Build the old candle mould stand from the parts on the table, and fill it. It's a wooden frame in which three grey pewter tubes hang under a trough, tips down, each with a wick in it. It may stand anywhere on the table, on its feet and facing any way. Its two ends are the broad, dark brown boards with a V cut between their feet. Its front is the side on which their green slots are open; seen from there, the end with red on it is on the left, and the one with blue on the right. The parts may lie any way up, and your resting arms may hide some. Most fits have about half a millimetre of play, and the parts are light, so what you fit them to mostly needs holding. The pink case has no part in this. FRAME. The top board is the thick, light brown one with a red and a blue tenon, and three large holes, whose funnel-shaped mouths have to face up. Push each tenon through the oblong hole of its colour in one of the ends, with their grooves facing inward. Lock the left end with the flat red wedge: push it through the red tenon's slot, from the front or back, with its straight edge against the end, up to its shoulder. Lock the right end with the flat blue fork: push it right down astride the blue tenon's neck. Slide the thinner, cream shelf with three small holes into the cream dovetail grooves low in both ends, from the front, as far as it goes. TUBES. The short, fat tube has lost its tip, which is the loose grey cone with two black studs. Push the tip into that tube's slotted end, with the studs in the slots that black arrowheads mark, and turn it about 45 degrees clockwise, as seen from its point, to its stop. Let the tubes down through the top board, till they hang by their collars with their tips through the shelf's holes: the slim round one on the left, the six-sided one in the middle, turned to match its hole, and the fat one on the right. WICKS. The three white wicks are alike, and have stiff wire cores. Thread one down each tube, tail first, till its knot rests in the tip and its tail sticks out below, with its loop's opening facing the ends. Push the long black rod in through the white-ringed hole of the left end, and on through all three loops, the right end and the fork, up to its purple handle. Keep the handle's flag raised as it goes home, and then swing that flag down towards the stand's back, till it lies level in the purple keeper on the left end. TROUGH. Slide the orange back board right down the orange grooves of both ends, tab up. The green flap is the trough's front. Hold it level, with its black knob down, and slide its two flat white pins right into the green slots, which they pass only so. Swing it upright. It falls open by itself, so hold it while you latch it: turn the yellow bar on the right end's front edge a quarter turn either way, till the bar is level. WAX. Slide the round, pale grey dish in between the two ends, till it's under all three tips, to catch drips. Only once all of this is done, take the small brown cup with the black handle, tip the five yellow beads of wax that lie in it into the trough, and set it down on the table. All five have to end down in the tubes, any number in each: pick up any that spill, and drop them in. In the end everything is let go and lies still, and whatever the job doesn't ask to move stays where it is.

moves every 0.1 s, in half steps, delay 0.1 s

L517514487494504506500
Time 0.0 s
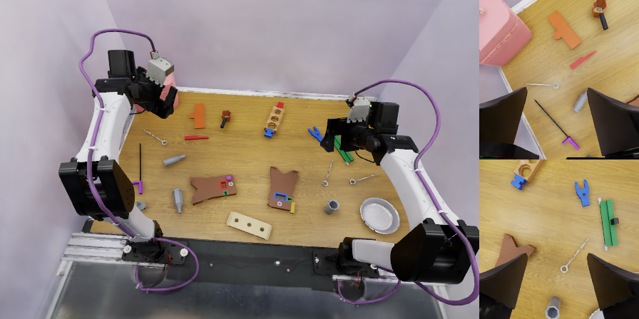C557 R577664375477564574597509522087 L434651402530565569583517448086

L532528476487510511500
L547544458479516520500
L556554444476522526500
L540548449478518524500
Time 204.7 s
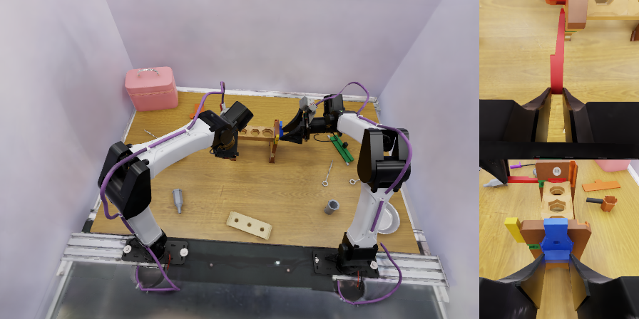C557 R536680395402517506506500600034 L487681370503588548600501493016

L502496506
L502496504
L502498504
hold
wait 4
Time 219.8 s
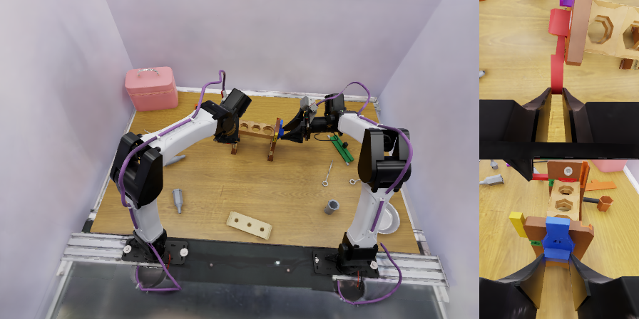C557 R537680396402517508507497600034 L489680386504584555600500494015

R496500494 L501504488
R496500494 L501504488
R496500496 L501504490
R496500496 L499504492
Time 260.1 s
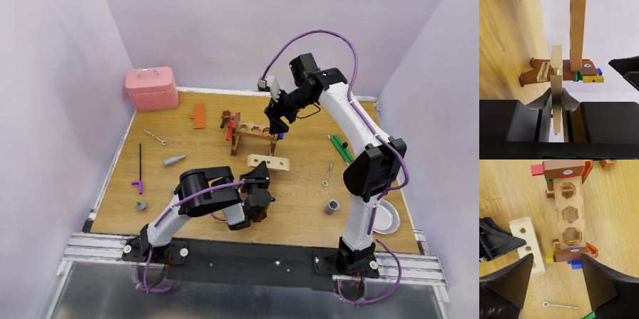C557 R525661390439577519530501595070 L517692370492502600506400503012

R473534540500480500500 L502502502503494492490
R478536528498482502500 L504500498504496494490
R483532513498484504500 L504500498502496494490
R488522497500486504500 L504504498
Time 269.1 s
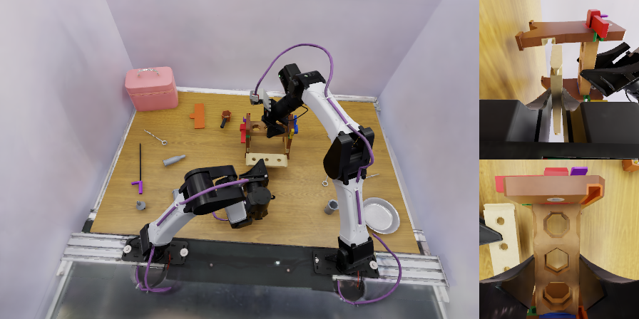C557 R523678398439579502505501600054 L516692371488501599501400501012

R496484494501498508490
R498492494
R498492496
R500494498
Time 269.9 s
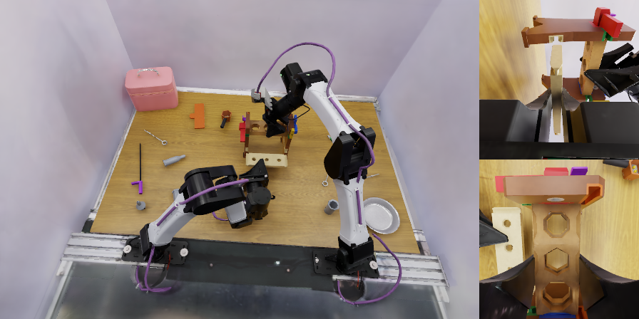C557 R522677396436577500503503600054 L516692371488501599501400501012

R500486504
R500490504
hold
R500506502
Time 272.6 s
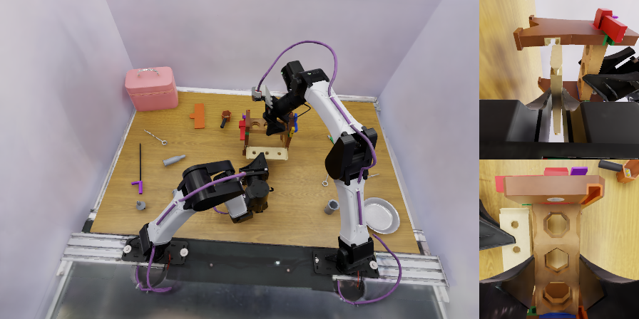C557 R522675397435576502504501600054 L517690376488500599499400500012

L500506500
L500506500
L500504500
L500504500
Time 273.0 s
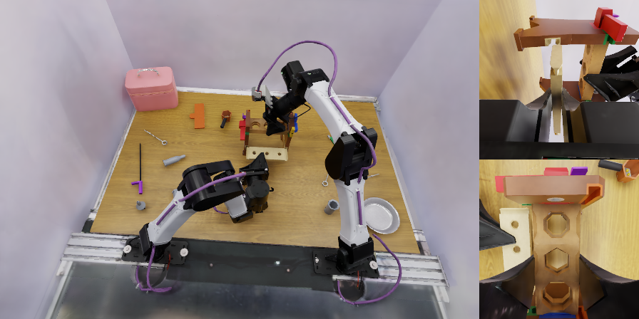C557 R522675397435576502504501600054 L517690376488500599501400500012

hold
hold
L500504498
L500504498
L500504500
L500504500
L500504498
L500504498
L498504498
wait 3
L498506502
L496510504
L496510504
L496502504
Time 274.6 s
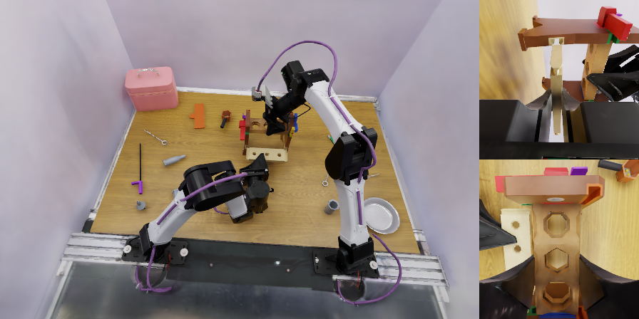C557 R522675397435576502504501600054 L517692376488500599502400501012

L496494504
L496492504
L496492504
L496492504
L498492504
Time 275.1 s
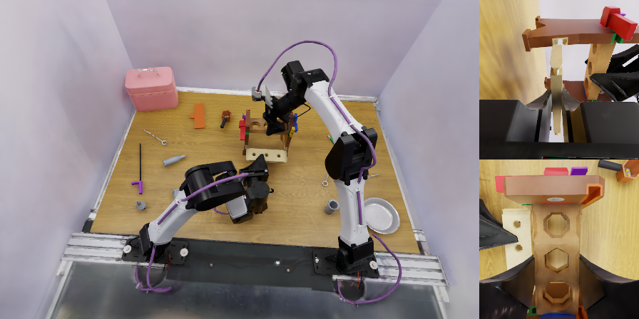C557 R522675397435576502504501600054 L517692377488500599503400501012

L498494502
L500496500
hold
hold
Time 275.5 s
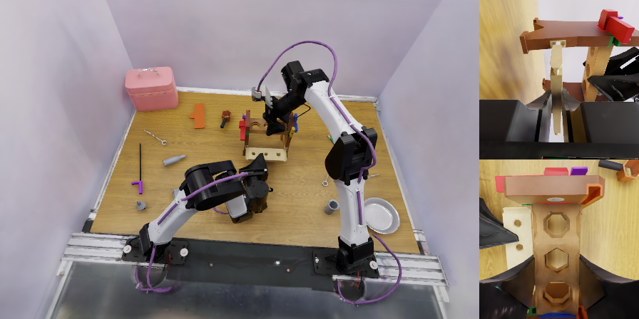C557 R522675397435576502504501600054 L516692377488500599501400500012

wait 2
L500500502498502500490
L500500506
L501500508
L499498510
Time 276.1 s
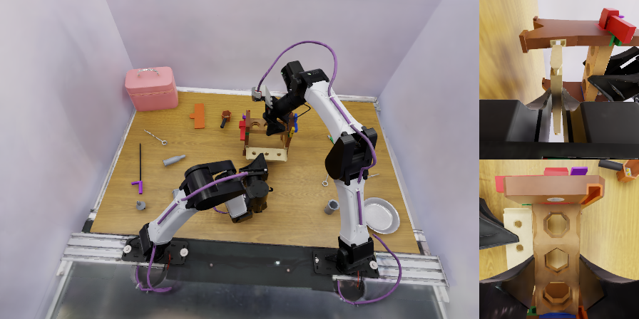C557 R522675397435576502504501600054 L517692377489500599501400500012

L501496508
L503496508
L503494510
L503494510
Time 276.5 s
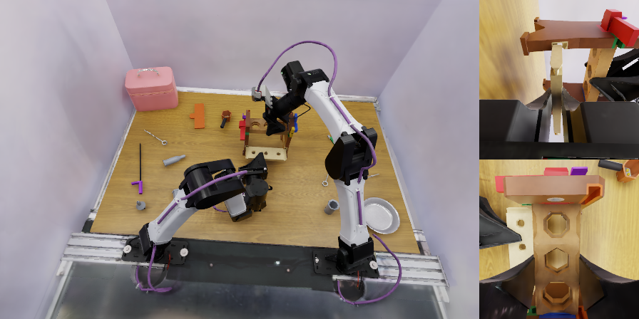C557 R522675397435576502504501600054 L516692379489501599501400501012

L503494512
L503494512
L503494510
L503494510
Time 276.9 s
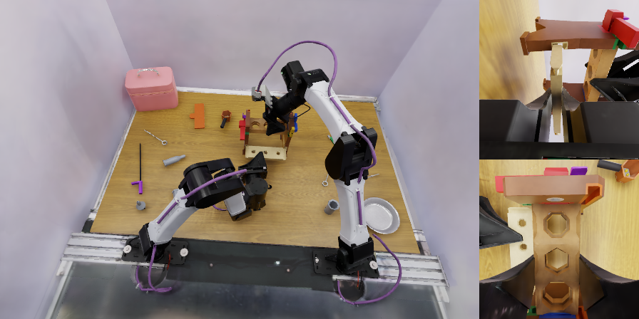C557 R522675397435576502504500600054 L516692379490501599501400501012

L503494508
L502494506
L502494506
L502494506
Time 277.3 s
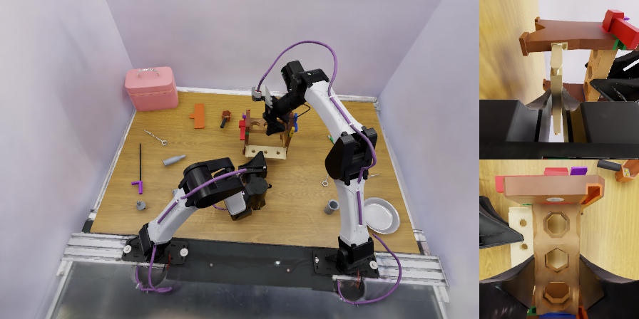C557 R522675397435576502504500600054 L516692380490501600501400501012

L502494504
L500494502
L500494502
L500496500
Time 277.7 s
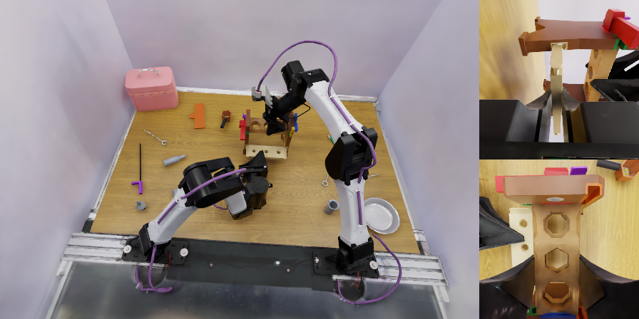C557 R522675398436576503504500600054 L517692380490501599501400501012

L500496500
hold
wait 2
L498496524506498500490
L498496548512496501490
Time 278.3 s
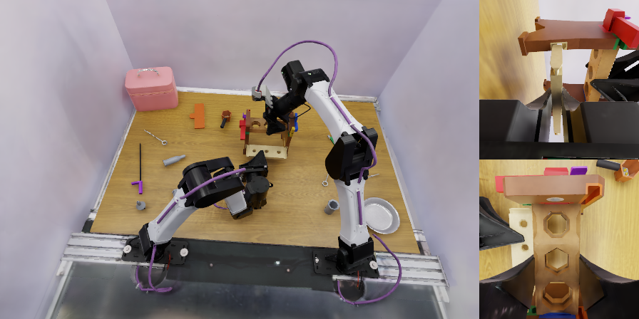C557 R522675398435576503504500600054 L517692381490501599501400501012

L497496562512496503490
R500504494 L493502567510496503490
R502508496 L495506546508500503490
R502508498 L498508532506502500490
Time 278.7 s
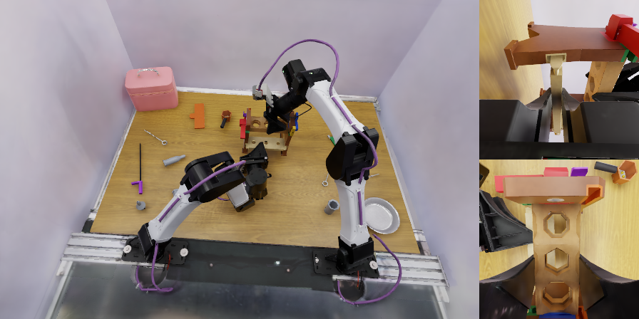C557 R522673398434575503504499600054 L517690390487497599503400497012

R504510500 L500508524508502497490
R504508502 L498508524508502495490
R504508502 L498508526508502495490
R504508502 L498508526506502496490
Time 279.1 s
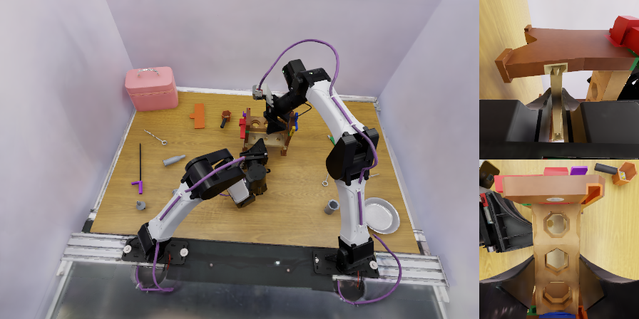C557 R522673398434575503504499600054 L517690393487496599504400496012

R504508502 L498508526506500496490
R502508500 L498508528506500496490
R502508500 L498506528504500496490
R502508498 L496506530504502496490
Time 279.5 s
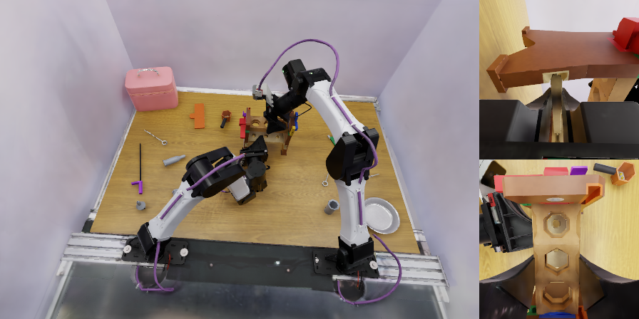C557 R522673398434575504504498600054 L517690397487495599504400495012

R504508498 L496506530
R502508494494500496490 L496506532
R501508490494500496490 L494504551508498497490
R499512486492498497490 L487502569514494499490
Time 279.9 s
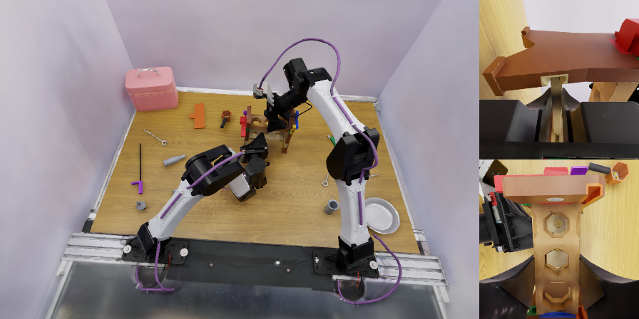C557 R523672400435575507505495600054 L518689400489494599503400494012

R497518482488498499490 L482506576512494505490
R490518473484498501490 L474504578511492509490
R483518459478496504490 L466506561507490510490
R482520449476494502490 L465506547505490510490
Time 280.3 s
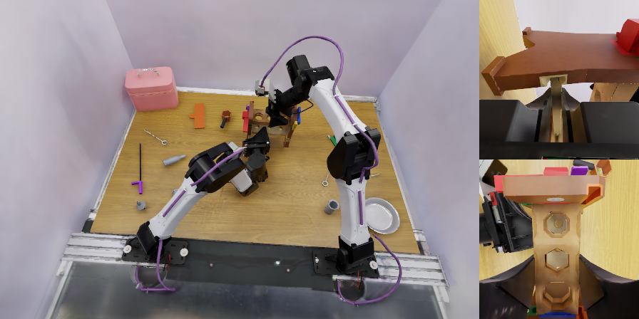C557 R525671405436575514507487599054 L520688407491489599502401489012

R481522439470494500490 L471512514500492504490
R481524435470492500490 L477518488498492498490
R481524435470492500490 L475518488498492498490
R481524437470492500490 L476520474494494498490
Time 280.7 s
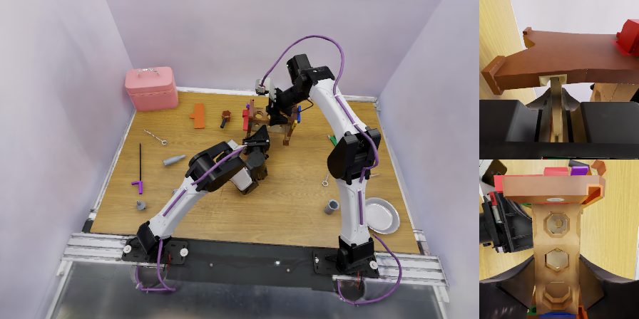C557 R525671406436575515507486599054 L520688407491488599502401488012

R482520443472494502490 L478518468490494499490
R482516447476494502490 L477516466488494499490
R485512455480494503490 L482512469488494499490
R487510465484496503490 L486510473488496501490
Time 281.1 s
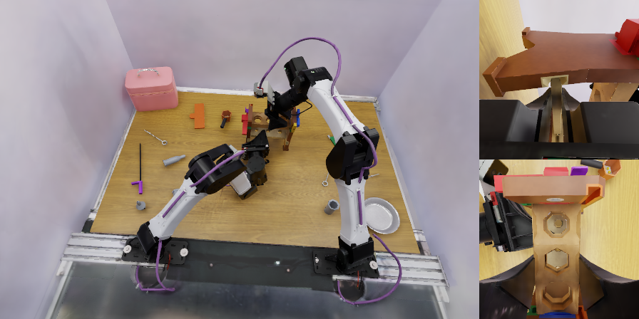C557 R524673402436577509506493600054 L519690403490492599501400492012

R490508475488496503490 L488510477490498501490
R493504480490496503490 L488508479490498499490
R493502486494498502490 L491506481492498499490
R493500490 L493506480492500499490
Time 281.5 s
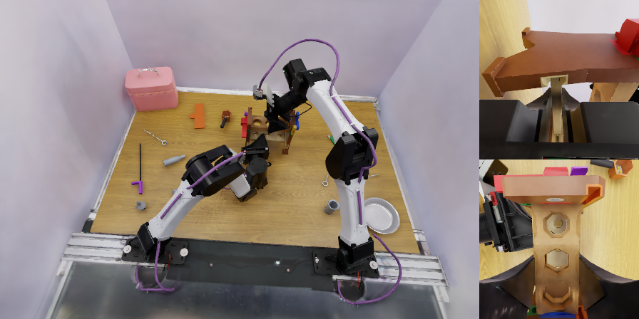C557 R524674399436577505505498600054 L519691399489497599502400497012

R494500494 L493506480492500499490
R494498498 L493506484
R496498502 L493504490
R496496506 L496502494
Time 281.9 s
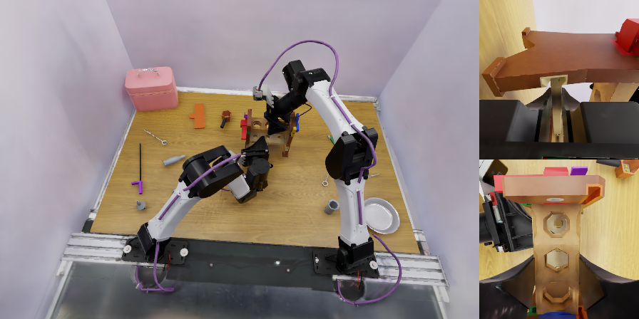C557 R523675398436577503505501600054 L519691397489500599502400500012

R496496506 L494502496
R496496506 L496502496
R496496506 L496502496
R496494506 L494500496
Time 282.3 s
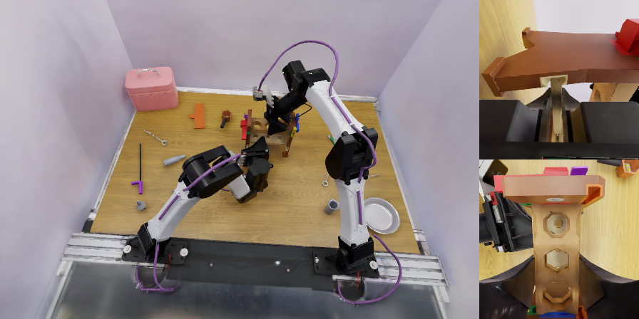C557 R523675397436577502505501600054 L519692396489501599502400501012

R497494508 L494500496
R497494508 L496500496
R496494506 L494500496502500498533
R497494508 L496500498502500498533
R497494508506498502490 L496500498502500498530
R502488528514500503490 L496502498
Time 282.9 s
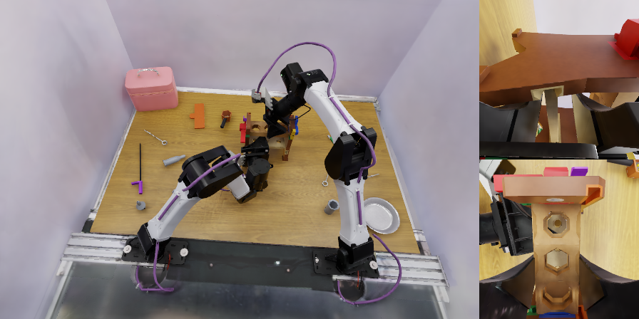C557 R522676395436577498504505600054 L518691396489501599501400501043

R506488530514502503490 L496504498
R506488528512502503490 L496506498
R506488528512502501490 L498506498
R504488526512502501490 L498506500
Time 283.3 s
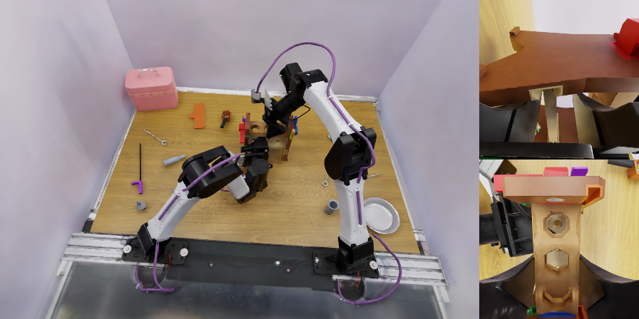C557 R522676394436577498503505600054 L518691396489500599500400500044

R502490522512500501490 L498508500
R502490522510500501490 L500510500
R501492520510500501490 L500510498
R501492520510502501490 L500510498
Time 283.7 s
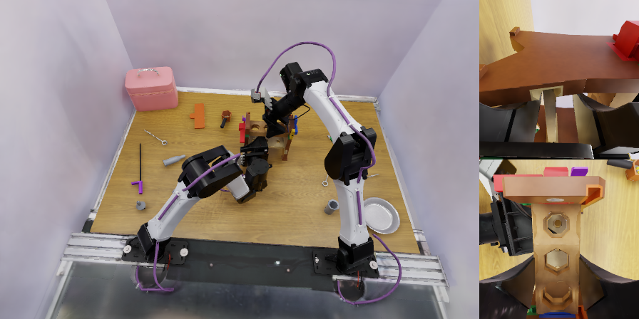C557 R522675395436577498503505600054 L518690396489499599499400499044

R503496514506502500490 L502512498
R501498512 L502510498
R500498506 L504508498
R500500504 L504508498
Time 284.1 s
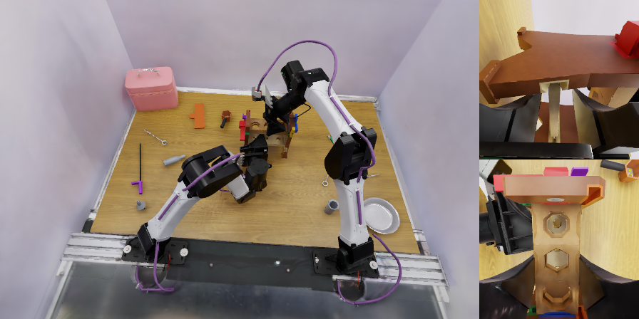C557 R522674397435576501503502600054 L518690396489499599500400499044

L504508498
L504506498
L504504498
L504504500
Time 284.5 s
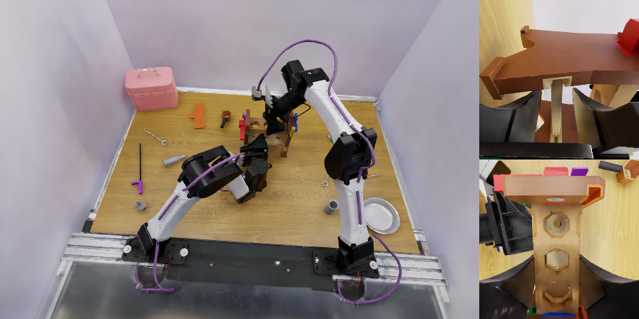C557 R522674397435576501503501600054 L518691396489500599501400500044

L504504498
L504504500
L502502500
hold
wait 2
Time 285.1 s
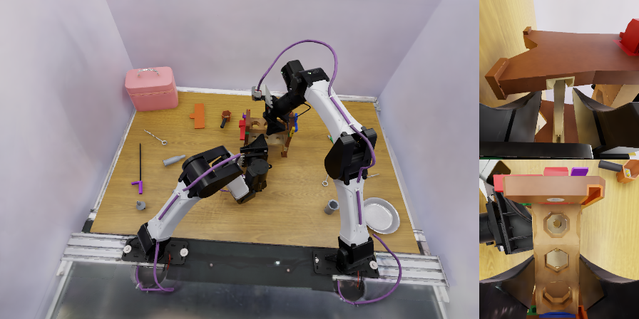C557 R522674397435576502504501600054 L517692396489500599501400500044

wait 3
L502498496
L501498492
L503498482
L502498476
L503498458
